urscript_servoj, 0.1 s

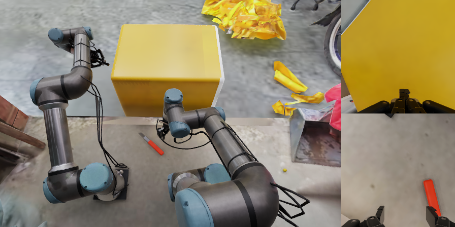R joints 100 -106 139 -116 -85 -24, 242 -46 277, -13 6 -99, -56 82 13, 69. L joints 104 -20 26 -36 -143 -172, 698 338 303, -32 -90 -30, 74 -44 52, 1. Camera -159 -43 1261, 47 -1 -88, 0 -100 1
servoj([1.7516, -1.8577, 2.4318, -2.0220, -1.4876, -0.4163]) # right
rq_move(53) # right
servoj([1.8065, -0.3494, 0.4615, -0.6341, -2.4924, -2.9975]) # left
rq_move(253) # left

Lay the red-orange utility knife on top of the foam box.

servoj([1.8456, -1.8236, 2.4158, -2.0733, -1.4976, -0.3674]) # right
rq_move(255) # left
